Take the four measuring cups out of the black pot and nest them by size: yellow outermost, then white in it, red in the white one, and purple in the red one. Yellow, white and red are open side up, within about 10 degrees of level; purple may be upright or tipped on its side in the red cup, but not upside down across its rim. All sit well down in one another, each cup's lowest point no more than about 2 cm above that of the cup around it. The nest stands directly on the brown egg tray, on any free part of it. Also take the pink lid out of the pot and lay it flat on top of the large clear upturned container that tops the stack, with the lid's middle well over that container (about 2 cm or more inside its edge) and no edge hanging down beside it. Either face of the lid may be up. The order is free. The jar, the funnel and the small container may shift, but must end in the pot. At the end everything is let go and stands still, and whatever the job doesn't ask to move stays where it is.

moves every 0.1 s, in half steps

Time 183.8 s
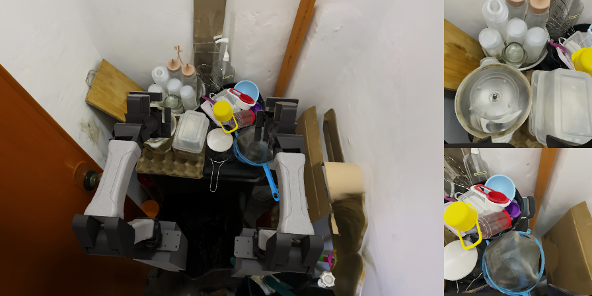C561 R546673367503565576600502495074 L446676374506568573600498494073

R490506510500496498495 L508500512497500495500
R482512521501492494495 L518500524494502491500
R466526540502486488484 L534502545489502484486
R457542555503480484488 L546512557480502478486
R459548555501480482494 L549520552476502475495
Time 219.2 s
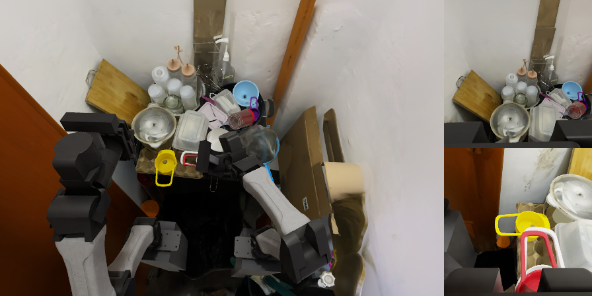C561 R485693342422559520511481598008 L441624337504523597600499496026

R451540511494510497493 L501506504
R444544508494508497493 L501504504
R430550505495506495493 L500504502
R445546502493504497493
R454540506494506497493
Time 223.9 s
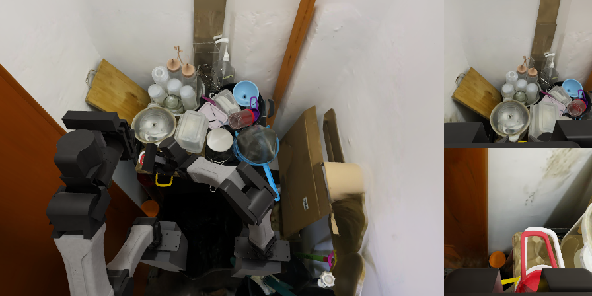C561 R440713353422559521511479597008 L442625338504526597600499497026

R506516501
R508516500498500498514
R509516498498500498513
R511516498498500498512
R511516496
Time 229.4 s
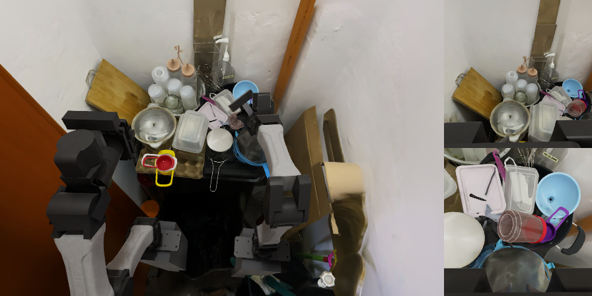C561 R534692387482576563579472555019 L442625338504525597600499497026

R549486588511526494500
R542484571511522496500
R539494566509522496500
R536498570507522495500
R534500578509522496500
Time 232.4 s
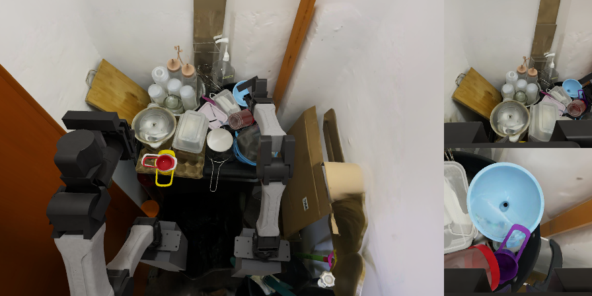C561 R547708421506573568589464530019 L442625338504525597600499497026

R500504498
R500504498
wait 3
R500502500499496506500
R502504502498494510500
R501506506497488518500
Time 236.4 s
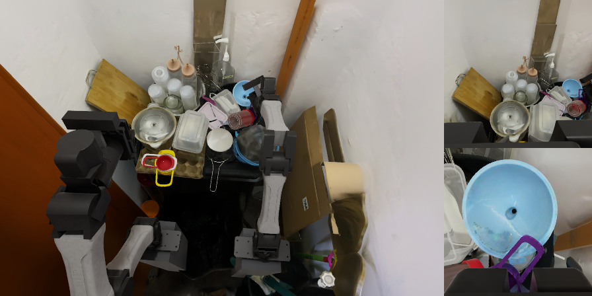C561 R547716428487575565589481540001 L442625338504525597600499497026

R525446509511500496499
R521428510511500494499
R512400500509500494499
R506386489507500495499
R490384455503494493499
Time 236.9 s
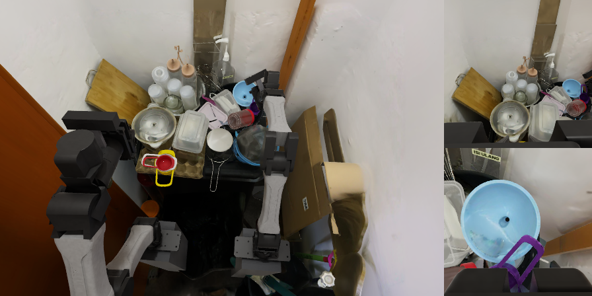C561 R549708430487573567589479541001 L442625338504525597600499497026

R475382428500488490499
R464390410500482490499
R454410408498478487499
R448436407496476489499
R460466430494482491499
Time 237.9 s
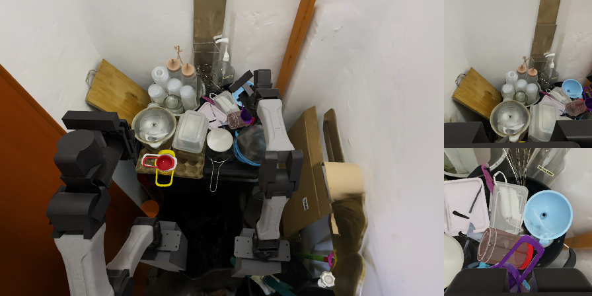C561 R534688404479578559574474562001 L442625338504525597600499497026

R471456427500482488499
R467464413497480485499
R477470429498486487499
R475474428498484487499
R475484424499482486499
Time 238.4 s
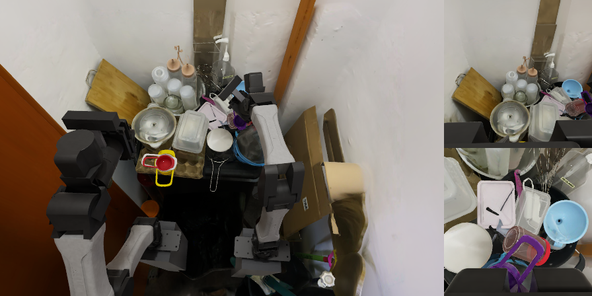C561 R525683392475580554564472572001 L442625338504525597600499497026

R469490413497478483499
R480488431499484486499
R478492435501482486499
R476500432503480484499
R472510420501478482499
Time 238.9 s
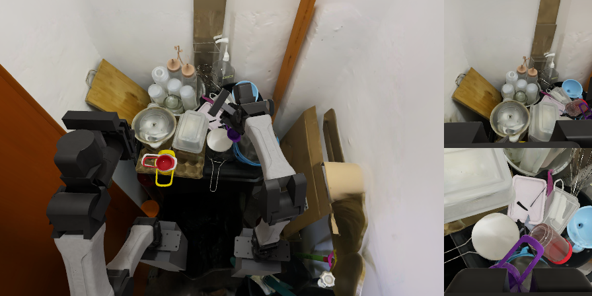C561 R517685379473584546550472582001 L442625338504525597600499497026

R479502437503482486499
R476498441505482487499
R477502439505480485499
R473510426503476482499
R478506441505480487499
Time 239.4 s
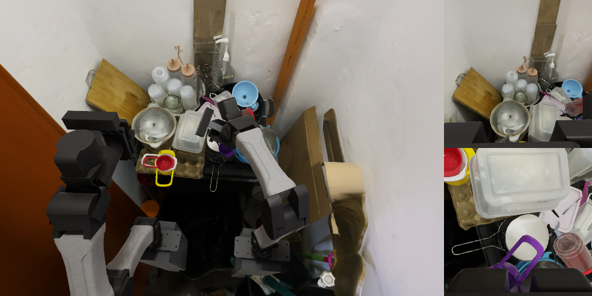C561 R509688367471587540535471589001 L442625338504525597600499497026

R480506441505482487499
R481508439505482487499
R474512430503478484499
R480506443505482487499
R474508452505484487499
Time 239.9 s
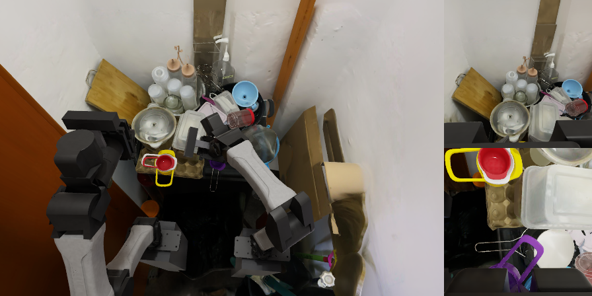C561 R499691354470589533515471594001 L442625338504525597600499497026

R468514455505484487499
R463518457505484485499
R449520470503486486499
R445522492504490489499
R438524507504494491499
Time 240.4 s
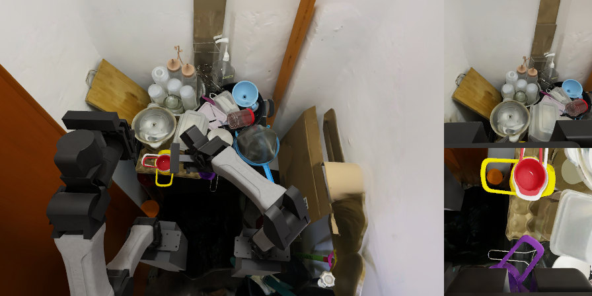C561 R488696346473593526498473596001 L442625338504525597600499497026

R429518519505496493499
R422508528509496498499
R416504535510498500499
R440500529512500500499
R447500525510500500499
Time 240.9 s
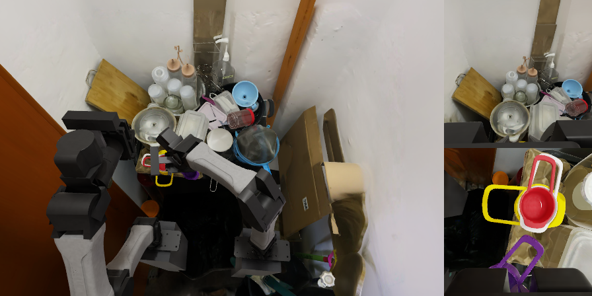C561 R473701349475594523490474596001 L442625338504525597600499497026

R455500522510500500499
R453498524508500500499
R459502521508502500499
R468500516506502499499
R481496513506504499499
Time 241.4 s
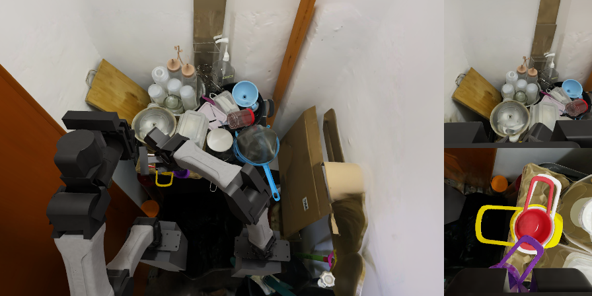C561 R463703351474594522487474596001 L442625338504525597600499497026

R486494512506504499499
R488494510506504499499
R488496510507502497499
R490500508505502497499
R490500508505502497499
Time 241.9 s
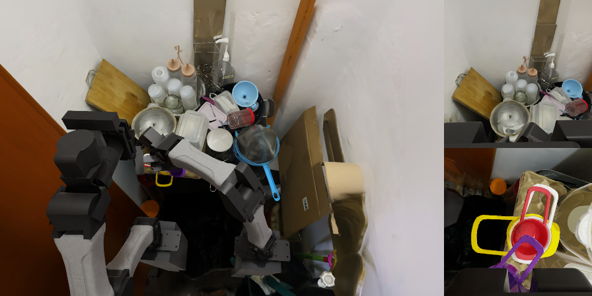C561 R459703352474594523486473595001 L442625338504525597600499497026

R492498509505502497499
R497496507505502497499
R501494504507504497499
R507492503507504497499
R507494503505504497499
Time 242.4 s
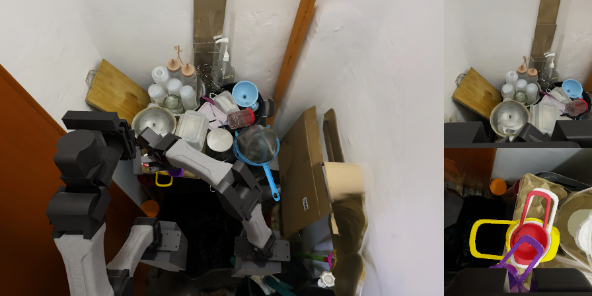C561 R457704353474594523485473595001 L442625338504525597600499497026

R507494505505504497499
R507494505504504499499
R505494505504504499499
R504494503
R504494503
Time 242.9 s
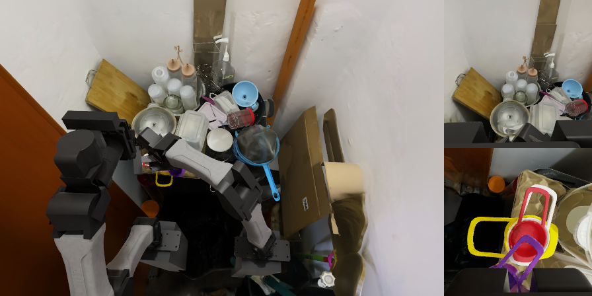C561 R458704353476594524486472595001 L442625338504525597600499497026

R502494500
R500496500
R500496500
R500496500
R500496500
R500496500
R500496500
R500496500
R500496500
R500496500
R485498503500496500499
R470500507500494500499
R444506518500488500499
R429522523498484498499
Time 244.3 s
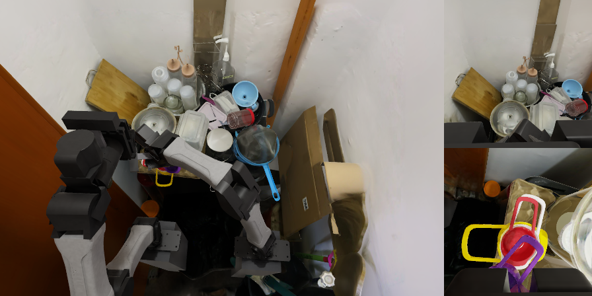C561 R453700356472592527486468594001 L442625338504525597600499497026

R442538518495484493499
R466552516492486488499
R483550517492490488499
R483546523494492491499
R487540516493494493499
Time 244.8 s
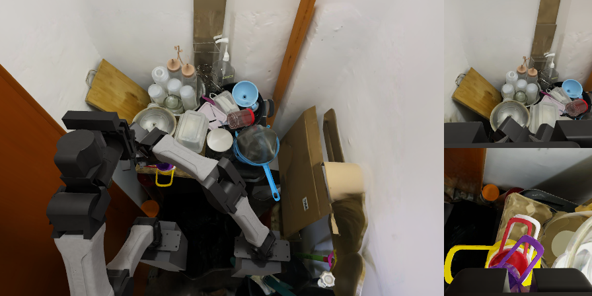C561 R445704360472593525480468593001 L442625338504525597600499497026

R495542513493494493499
R502542513493496493499
R502544513495496495499
R499546514495498495499
R498544512495498495499
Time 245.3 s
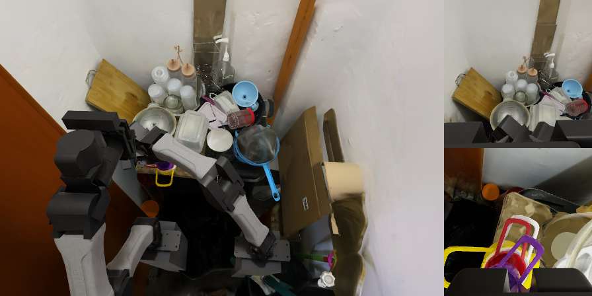C561 R445706362472593525479469593001 L442625338504525597600499497026

R498550512495498495499
R498552512495498495499
R498548512497498495499
R498546510495498495499
R499544506495498495499
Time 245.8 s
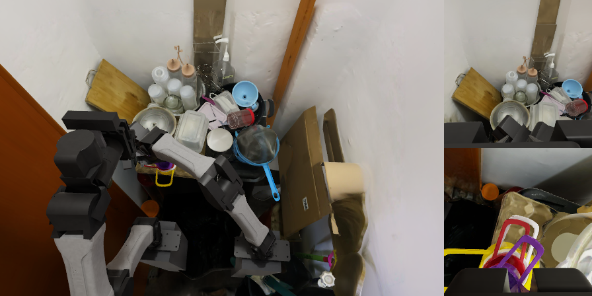C561 R445707362473593525479469593001 L442625338504525597600499497026

R501544506495498495515
R501540506495498495515
R501540504495498495514
R502536502495498495500
R502526500
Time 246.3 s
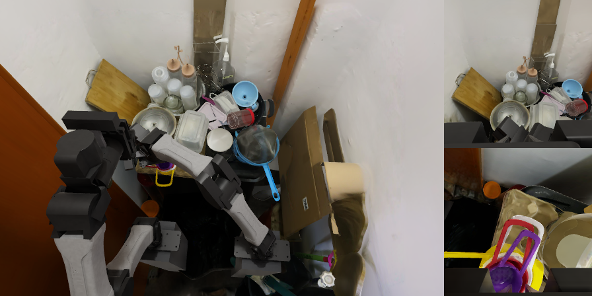C561 R445712363474594523478471593016 L442625338504525597600499497026

R500510500
hold
R498496502
R500496500
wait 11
R501488496
R501480494
R512460482502504502500
R520442471501508504500
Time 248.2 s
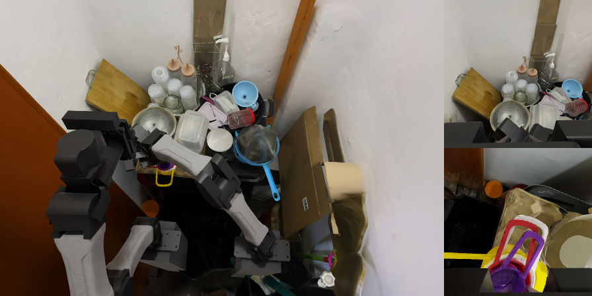C561 R446713363475594522477472593016 L442625338504525597600499497026

R540428459500516508500
R555424453502524513500
R555438457502526513500
R556450464501532516500
R558458472503536519500
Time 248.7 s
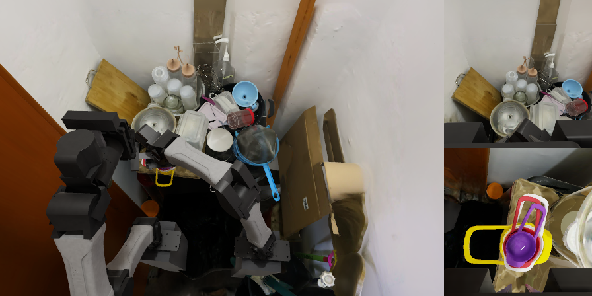C561 R457702354472593524491472596016 L442625338504525597600499497026

R555466478503536517500
R563462491504542521500
R565460502505546525500
R548470505505536519500
R551470512505540519494
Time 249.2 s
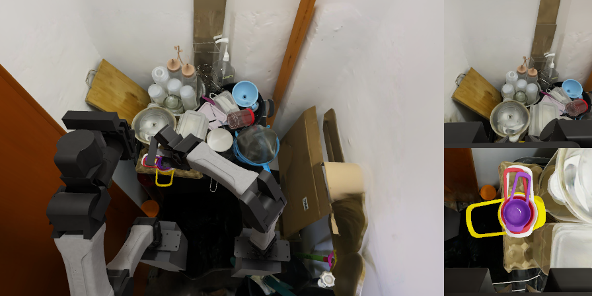C561 R470697351469590531517473595014 L442625338504525597600499497026

R552474514506542523494
R571476511503548525500 L504508511498500498500
R581470515503552525500 L510514522494502497500
R570466517505550527500 L520530546487504493500
R560470515505546525500 L527542564479504490500
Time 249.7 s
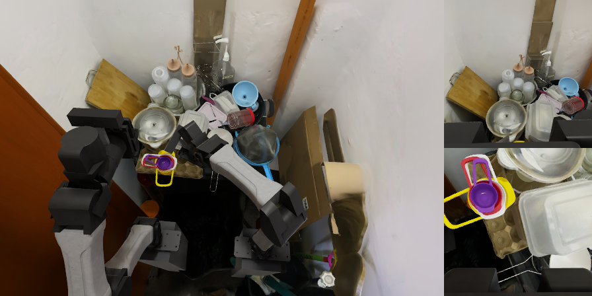C561 R486694353468585542547476585010 L444627341507528596600498493026

R547480509502538521500 L526544568478504488500
R541482508503534519500 L530548571478504488500
R541484508503532519500 L532544569478506486500
R546482506503532519500 L538542570481508484500
R531482506501524514500 L533528553486508485500
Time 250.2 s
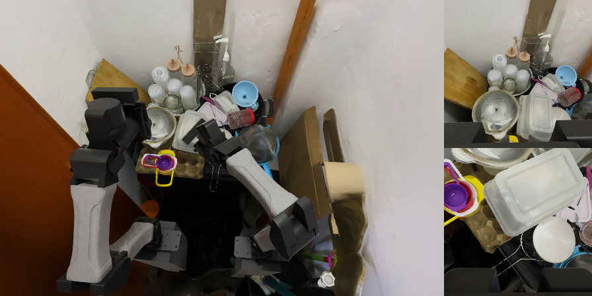C561 R497691354471582550567480572010 L448638355511544589599491492026

R526484511501524514495 L535530553485508485500
R524488515501526516495 L536534556483510485500
R533490518501530518500 L541536565481510484500
R524488513501524514505 L535524551486508487500
R512490523501524516500 L535520551488508486500
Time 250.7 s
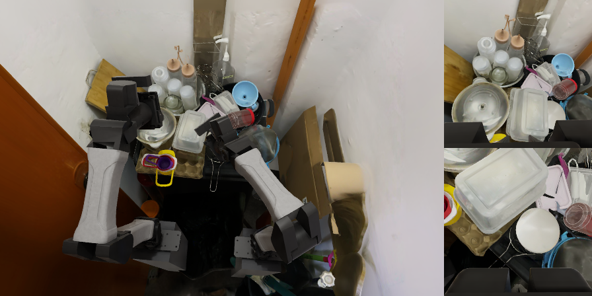C561 R503690357474580554579485560000 L454648366518557580598483490026

R504494533503524517500 L539516554489508484500
R507496548503530519500 L542522567485510483500
R504498542501524514500 L536520556488508486500
R497502550501524514500 L537526554485508485505
R493496560503526517500 L539522552485510485505
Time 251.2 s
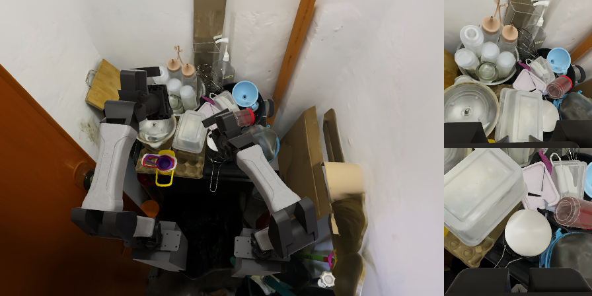C561 R505692363476579557588492547000 L459654377525564573596476488028

R492494574505532519500 L543526565483510483500
R493490562505526515500 L536526547484508487500
R493490562507526516500 L536534545480508486500
R494490564507528516500 L538530550481510484500
R498492577507534518500 L542534561479510484500
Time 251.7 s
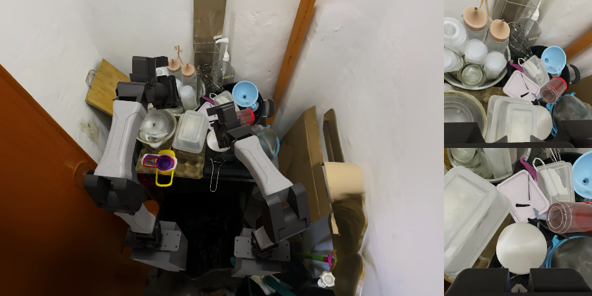C561 R505693373479576561594500533000 L465660390533569565594468486030

R498492563506528513500 L533534539480508488500
R498494565505530515500 L531544532478508488500
R499494571505534517500 L531546530476508487500
R500494577505536517500 L533542539478508486500
R501502584505536517500 L533558543478508488500
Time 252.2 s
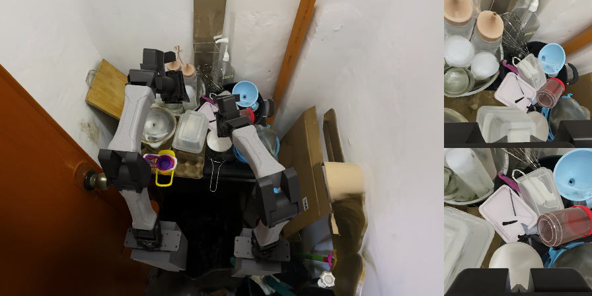C561 R505695385484575565599508515000 L470669401540573555591461486030

R498506585505536517500 L531568538476508489500
R496506575504530513500 L527556529479506490500
R492512574504526511500 L528556534481506490500
R490518575504522509500 L530558534480506488500
R490516565505518507500 L529548532484506489500
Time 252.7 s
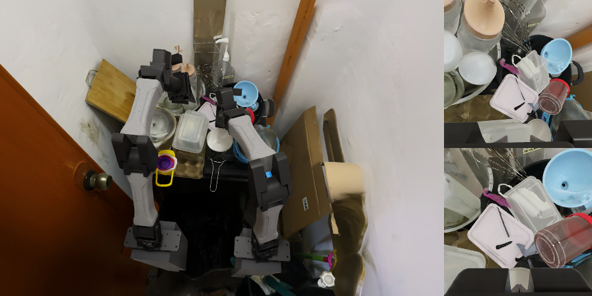C561 R504699398489574567599515500000 L474681410546576547588455486030

R489524569505514507500 L528556526483504491500
R488526565503512505500 L525556517483504493500
R488524567505510505500 L523546517485504493500
R489522559506508503500 L520540514489502494500
R491518549504508503500 L515534505491502494500
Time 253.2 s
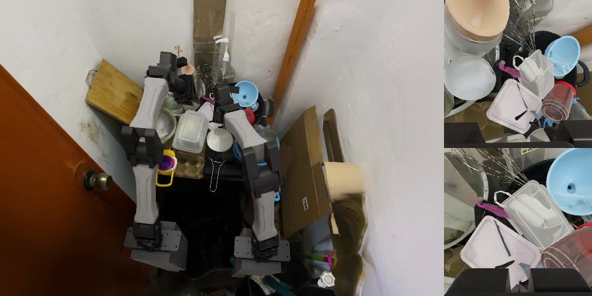C561 R502705407490574567598517496000 L477689415548577541587452487030

R494512546504508501500 L514528501491500494500
R494508542504506501500 L514530503493500495500
R496508534504506501500 L514532503493500497500
R497508528504506501500 L512534502493500497500
R497510526502506500500 L511532504493500497500
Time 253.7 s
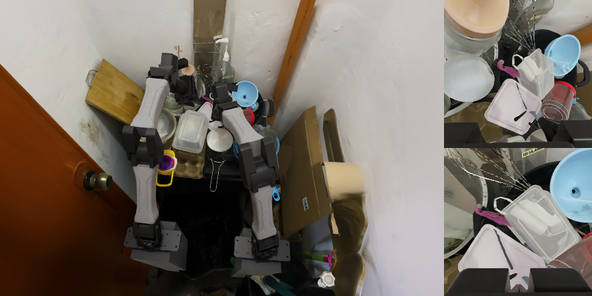C561 R500707412491573568598517495000 L478691415549577541587451488030

R497510528502506502500 L509534504494500497500
R494510529502506502500 L509534504494500497500
R498508524 L510532502494500497500
R499506518 L510522502
R499506514 L509516504
